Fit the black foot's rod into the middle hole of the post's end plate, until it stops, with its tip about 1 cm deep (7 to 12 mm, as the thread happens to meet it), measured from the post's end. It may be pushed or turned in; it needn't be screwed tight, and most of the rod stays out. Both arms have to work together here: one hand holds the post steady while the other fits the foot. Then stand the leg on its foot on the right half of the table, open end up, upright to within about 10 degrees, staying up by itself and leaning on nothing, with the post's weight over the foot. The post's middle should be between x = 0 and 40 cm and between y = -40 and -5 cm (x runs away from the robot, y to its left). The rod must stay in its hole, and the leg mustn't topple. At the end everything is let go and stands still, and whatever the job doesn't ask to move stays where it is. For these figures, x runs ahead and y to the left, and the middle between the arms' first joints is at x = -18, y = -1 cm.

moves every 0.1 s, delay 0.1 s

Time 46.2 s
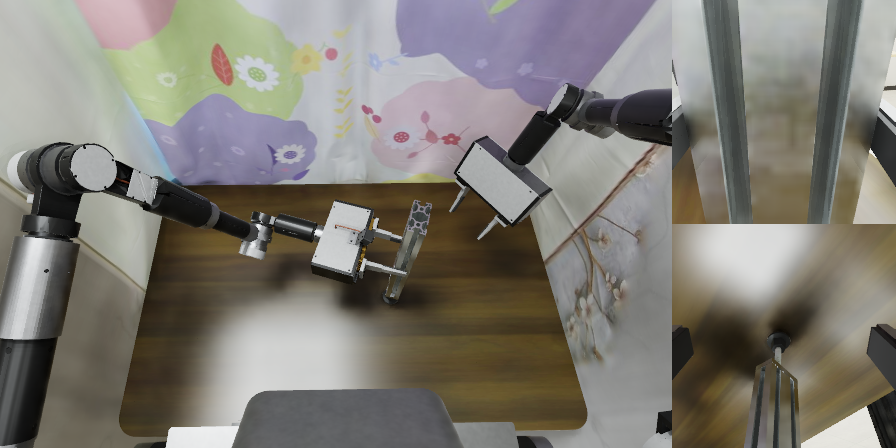C561 R568674344478596484560500420072e576542289 L534666320595498470470499405060e421593318

hold
hold
hold
hold
L500500500500500499523
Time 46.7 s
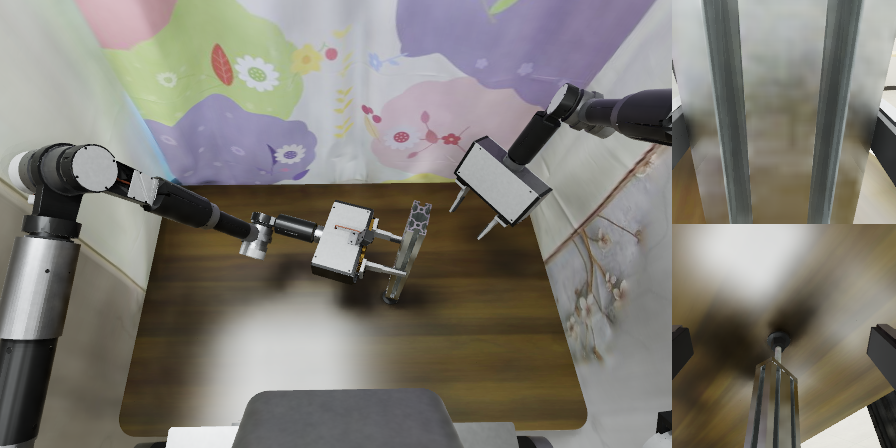C561 R568674344478596484560500420072e576542289 L534666320595498470470499405060e421593318

L500500500500500499523
L500501500500500500512
L500501500
hold
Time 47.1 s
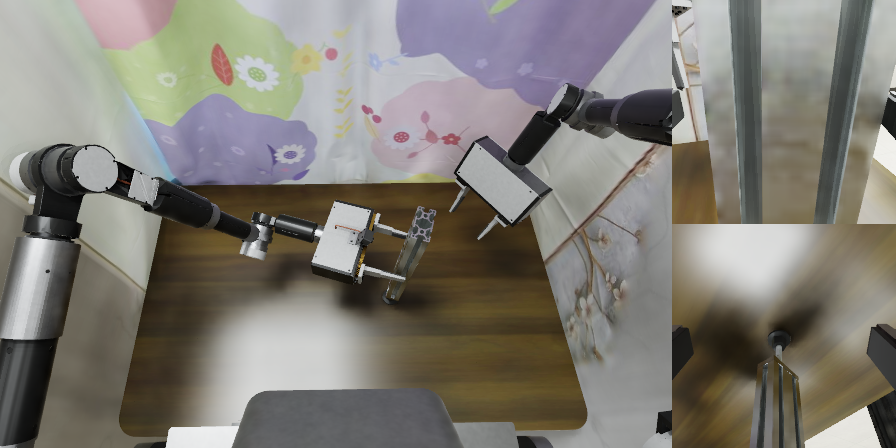C561 R568674344478596484560500420072e576542289 L535666320595497470470499405082e421593318

hold
hold
hold
hold
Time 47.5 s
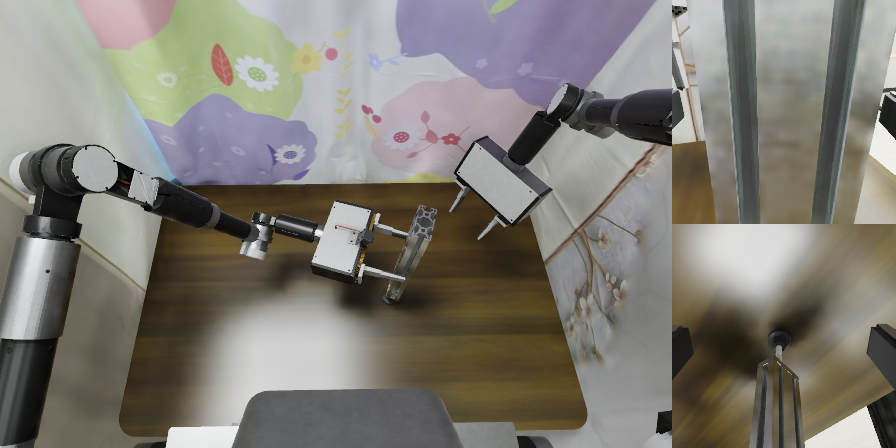C561 R568674344478596484560500420072e576542289 L535666320595497470470499405082e421593318

hold
hold
hold
hold
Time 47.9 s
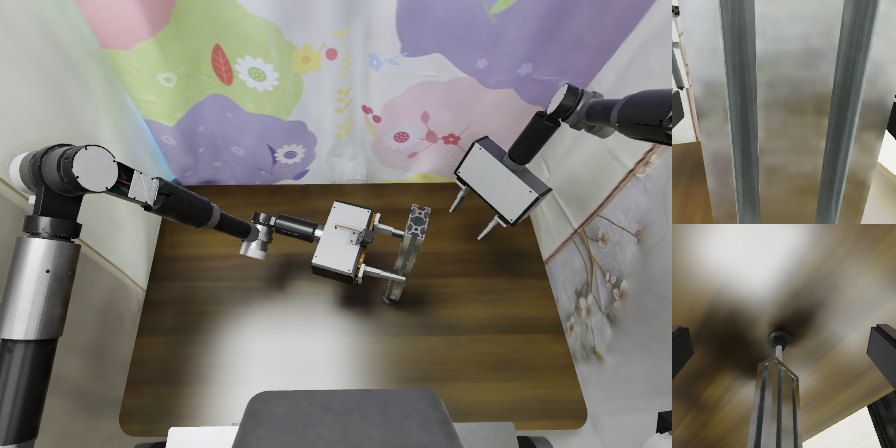C561 R568674344478596484560500420072e576542289 L535666320595497470470499405082e421593318

L495500501e502496499
L484501503e509490496
L472501508e515485493
L465498512e518482492
